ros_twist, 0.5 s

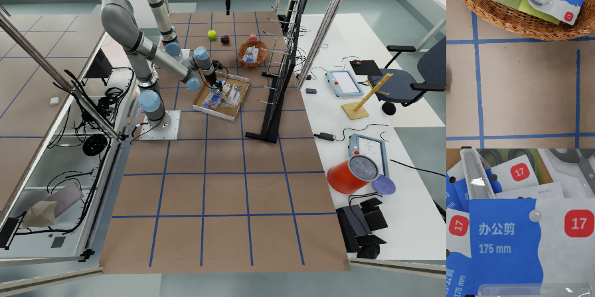R 383 -109 87, 27 14 -95, 71 -69 9, 82. L 469 371 354, 0 0 -100, 0 -100 0, 87. Camera 433 -1113 997, -1 48 -87, 100 -1 -1

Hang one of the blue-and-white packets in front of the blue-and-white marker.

right_twist: {linear: {x: 0.000, y: 0.000, z: 0.019}, angular: {x: 0.00, y: 0.00, z: 0.00}}
right_gripper: {position: 0.041}
left_twist: {linear: {x: 0.000, y: 0.000, z: 0.000}, angular: {x: 0.00, y: 0.00, z: 0.00}}
left_gripper: {position: 0.087}
